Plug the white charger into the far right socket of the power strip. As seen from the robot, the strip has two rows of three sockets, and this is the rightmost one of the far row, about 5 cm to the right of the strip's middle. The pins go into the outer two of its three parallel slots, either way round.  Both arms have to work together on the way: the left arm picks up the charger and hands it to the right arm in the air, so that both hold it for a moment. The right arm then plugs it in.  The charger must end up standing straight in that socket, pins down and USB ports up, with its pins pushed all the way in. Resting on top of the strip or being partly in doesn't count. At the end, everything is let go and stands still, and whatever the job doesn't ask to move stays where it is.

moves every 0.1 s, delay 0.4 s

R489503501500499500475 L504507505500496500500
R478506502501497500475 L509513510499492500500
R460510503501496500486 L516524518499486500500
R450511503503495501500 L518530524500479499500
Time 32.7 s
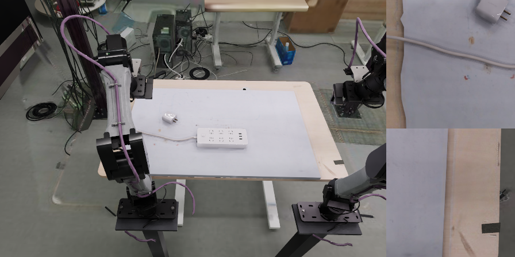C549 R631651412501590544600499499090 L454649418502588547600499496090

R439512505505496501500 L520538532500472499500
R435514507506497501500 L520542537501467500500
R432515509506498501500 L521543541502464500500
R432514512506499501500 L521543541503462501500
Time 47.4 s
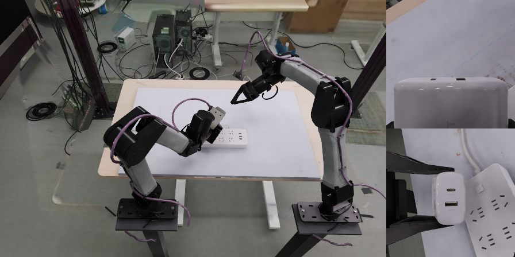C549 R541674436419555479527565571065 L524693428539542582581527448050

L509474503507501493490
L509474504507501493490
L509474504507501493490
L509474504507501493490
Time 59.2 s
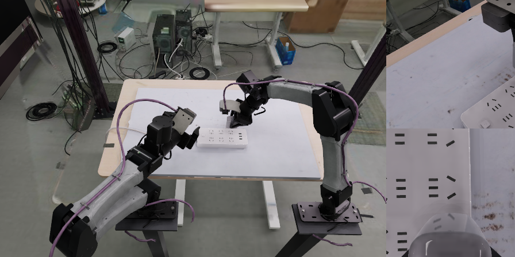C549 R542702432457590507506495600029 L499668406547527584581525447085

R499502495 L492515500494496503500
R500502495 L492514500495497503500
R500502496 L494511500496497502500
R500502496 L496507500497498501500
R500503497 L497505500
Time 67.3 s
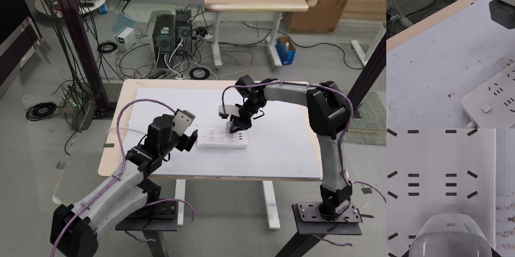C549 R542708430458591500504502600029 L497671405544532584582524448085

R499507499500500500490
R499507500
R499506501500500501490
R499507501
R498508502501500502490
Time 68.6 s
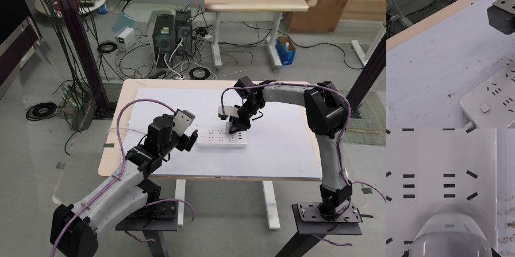C549 R541710431458591501504501600029 L497671405544532584582524448085

R503511496
R503510496
R504508497
R504509497
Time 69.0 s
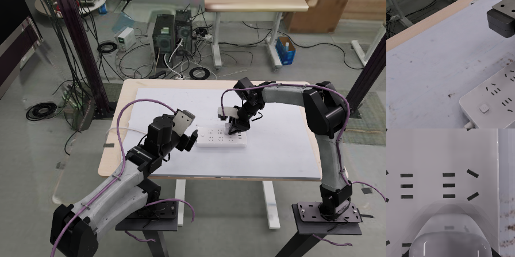C549 R541711431457590501504501600029 L497671405544532584582524448085

R504508497
R504508497
R504509497
R504509496
R504509496
R504508497
R504509497
R504508497
R504508496
R503508496
R504509496
R504509497
R504509497
R504508497
R504509497
R504508497
R504508496
R504509496
R504509496
R504508497
R504509497
R502504498500500499517
R500500500500500500517
R500500500500500500533
R501500500500500500518
R501501499500500500510
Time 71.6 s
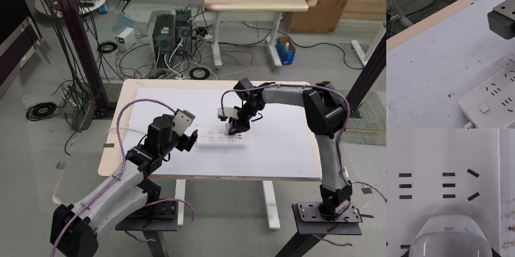C549 R541711431457590501504500600029 L497671405544532584582524448085

hold
hold
R501501498
R502495498499500499505
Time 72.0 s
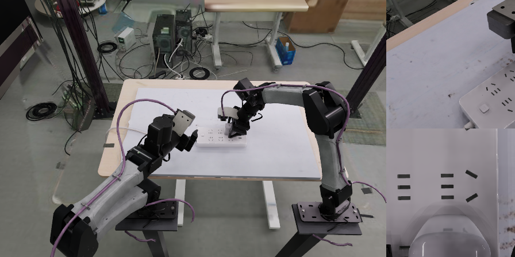C549 R541711431457590502504500600062 L497671405544532584582524448085

R502490498499500499505
R505476498
R507464498
R510458498
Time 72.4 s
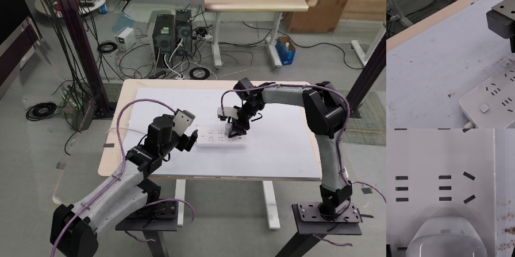C549 R541711431457590502504499600065 L497671405544532584582524448085

R513454496
R514459496
R513465495
R511474494
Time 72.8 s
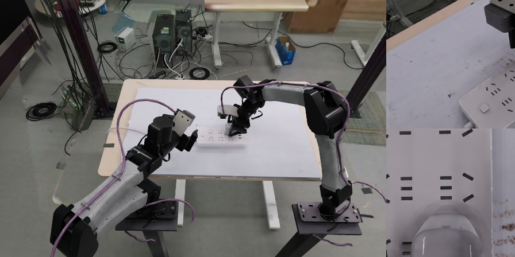C549 R541706431457590501504501600067 L497671405544532584582524448085

R509479494
R507482494
R506482496
R504483497
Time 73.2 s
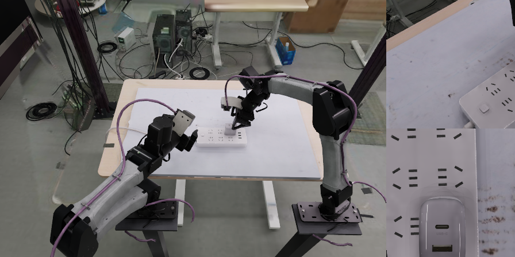C549 R544697432457590502505500600067 L497671405544532584582524448085

R503483498
R503484498502499502500
R502484499502499502500
R502484498502499502500
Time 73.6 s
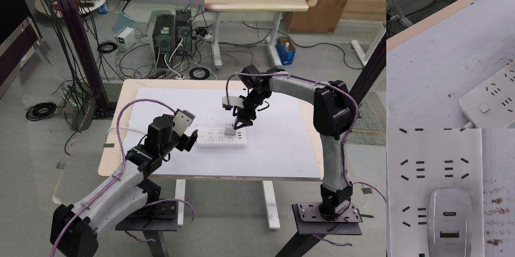C549 R545697431459591500505502600067 L497671405544532584582524448085

R502485498502498502500
R502485498
R502485498
R502485498
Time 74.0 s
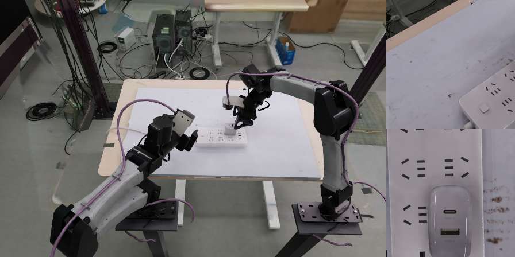C549 R545696431459591500505502600067 L497671405544532584582524448085

R502485498
R502487499
R501491499
R500497499
hold
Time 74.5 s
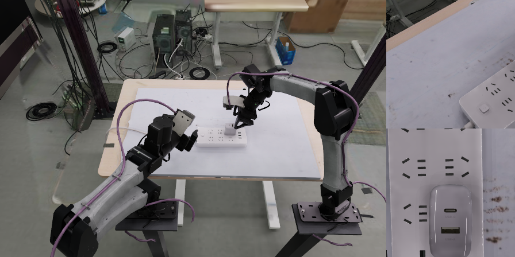C549 R546695431458591501504501600067 L497671405544532584582524448085

R500502499
hold
hold
hold
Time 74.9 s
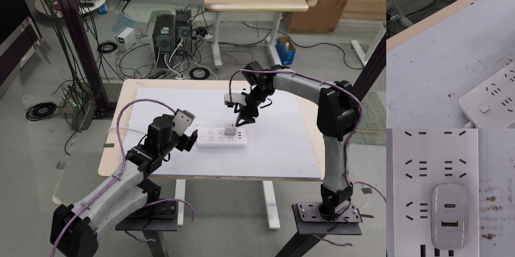C549 R546692431457590502503500600067 L497671405544532584582524448085

hold
hold
hold
hold
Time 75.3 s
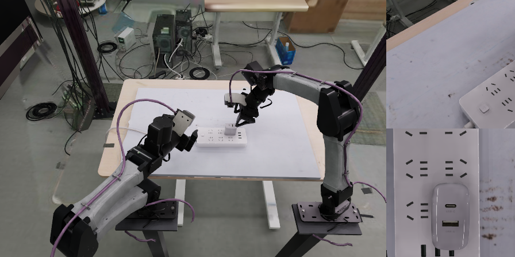C549 R546692431457590502503500600067 L497671405544532584582524448085

hold
hold
hold
hold
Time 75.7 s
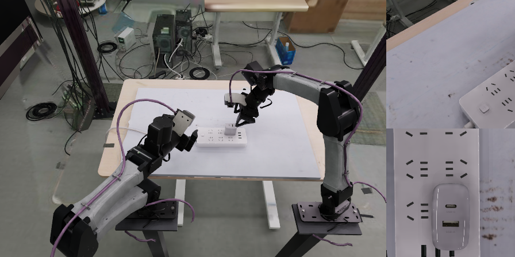C549 R546692431457590502503500600067 L497671405544532584582524448085

hold
hold
hold
hold
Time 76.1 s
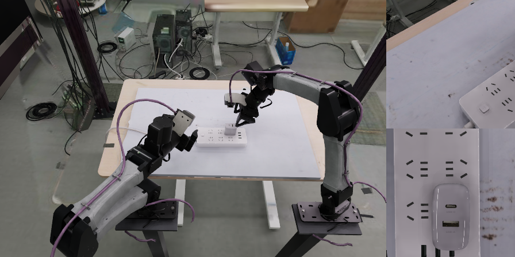C549 R546692431457590502503500600067 L497671405544532584582524448085

done
